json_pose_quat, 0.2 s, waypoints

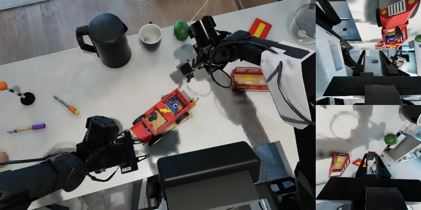R 490 -166 153, 43 -8 -90, 85 37 38, 19. L 215 84 183, 5 -68 -74, 100 7 1, 35. Camera 169 52 816, 26 -5 -96, -18 -98 0
{"right": {"position": [0.490, -0.166, 0.153], "rotation": [0.207, 0.556, 0.800, 0.092], "gripper": 0.019}, "left": {"position": [0.215, 0.084, 0.183], "rotation": [0.268, 0.638, 0.679, -0.246], "gripper": 0.035}}

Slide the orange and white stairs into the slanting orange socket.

{"right": {"position": [0.481, -0.150, 0.182], "rotation": [0.186, 0.610, 0.760, 0.129], "gripper": 0.000}, "left": {"position": [0.215, 0.083, 0.183], "gripper": 0.036}}
